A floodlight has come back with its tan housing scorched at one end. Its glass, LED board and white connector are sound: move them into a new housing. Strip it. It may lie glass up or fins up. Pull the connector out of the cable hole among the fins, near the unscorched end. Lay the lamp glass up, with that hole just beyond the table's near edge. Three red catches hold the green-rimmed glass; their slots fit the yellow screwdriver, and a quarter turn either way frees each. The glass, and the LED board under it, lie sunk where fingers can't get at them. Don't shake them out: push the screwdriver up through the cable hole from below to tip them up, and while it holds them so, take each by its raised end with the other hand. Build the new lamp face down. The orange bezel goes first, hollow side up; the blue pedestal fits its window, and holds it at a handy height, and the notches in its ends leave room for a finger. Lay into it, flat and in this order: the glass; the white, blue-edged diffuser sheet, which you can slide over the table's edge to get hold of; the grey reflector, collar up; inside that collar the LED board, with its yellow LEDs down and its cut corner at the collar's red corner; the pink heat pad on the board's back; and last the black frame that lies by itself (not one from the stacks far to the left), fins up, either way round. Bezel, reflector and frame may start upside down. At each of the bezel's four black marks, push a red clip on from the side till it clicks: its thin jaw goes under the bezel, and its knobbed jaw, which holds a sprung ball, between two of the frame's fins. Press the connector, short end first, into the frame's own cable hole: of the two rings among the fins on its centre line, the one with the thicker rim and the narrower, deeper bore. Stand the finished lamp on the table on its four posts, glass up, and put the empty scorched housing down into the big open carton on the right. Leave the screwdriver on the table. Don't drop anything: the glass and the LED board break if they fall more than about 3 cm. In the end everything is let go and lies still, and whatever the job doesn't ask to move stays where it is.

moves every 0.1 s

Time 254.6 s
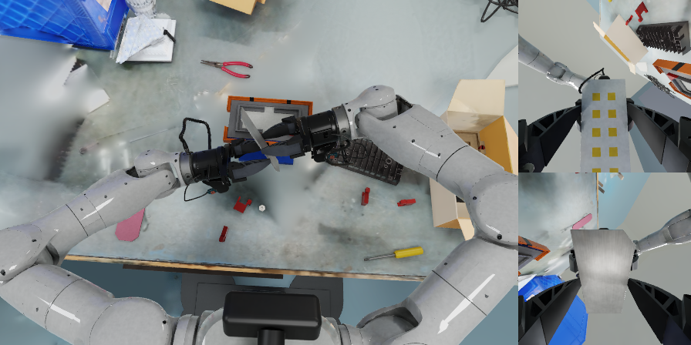C572 R500679328404519481501434425070e597634276 L505684323598487513499566575083e387665262

L485503498
L481504498
L481505498
L488504499
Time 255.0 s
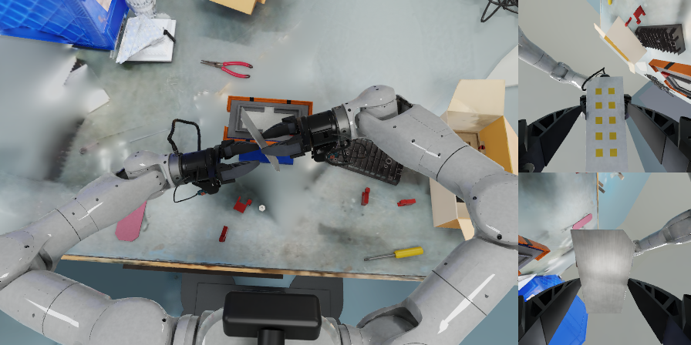C572 R500679328404519481501434425070e597634276 L499684323598486513499565576083e385663259

L495503500
L499502499
L499502499
hold
